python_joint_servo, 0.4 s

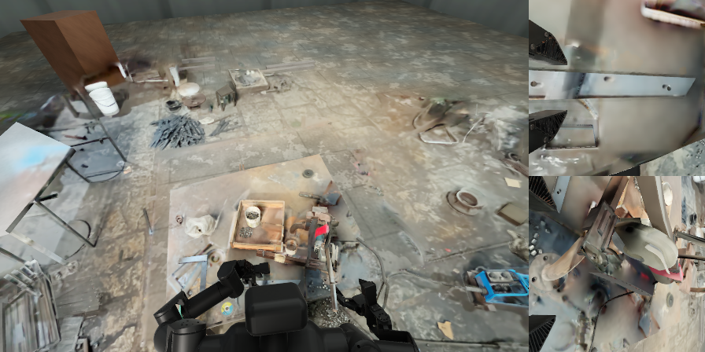R joints 61 -7 -47 -160 -29 43 28, 268 -340 234, 79 19 -58, 24 -97 1, 108. L joints -27 36 -59 -117 -21 59 -65, 341 50 37, 0 -37 -93, -100 0 0, 54. Camera -62 7 1299, 68 0 -73, -3 -100 -3
right.servo_j([1.070, -0.124, -0.815, -2.792, -0.509, 0.745, 0.494])
right.gripper.move(0.108)
left.servo_j([-0.471, 0.624, -1.032, -2.035, -0.369, 1.022, -1.126])
left.gripper.move(0.054)

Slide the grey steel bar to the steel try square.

left.servo_j([-0.469, 0.620, -1.031, -2.015, -0.368, 1.003, -1.119])
